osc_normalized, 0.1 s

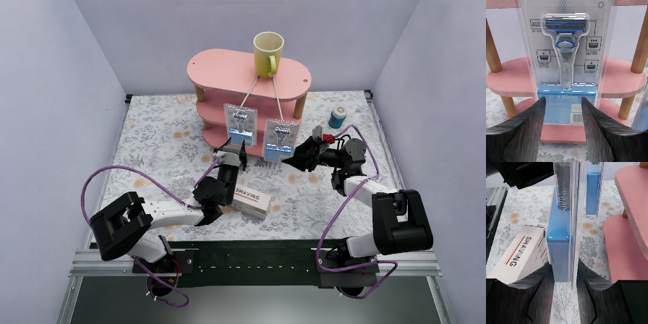R 283 -105 209, 16 99 5, 99 -16 -1, 20. L 307 53 267, 94 -19 29, -19 -98 -2, 40. Camera -172 16 949, 51 2 -86, 0 -100 -2

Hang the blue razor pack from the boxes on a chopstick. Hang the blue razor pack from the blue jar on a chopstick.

[0.000, 0.000, 0.000, 0.000, 0.000, 0.000, 0.83, -0.046, -0.050, 0.014, -0.010, -0.007, -0.010, 0.12]
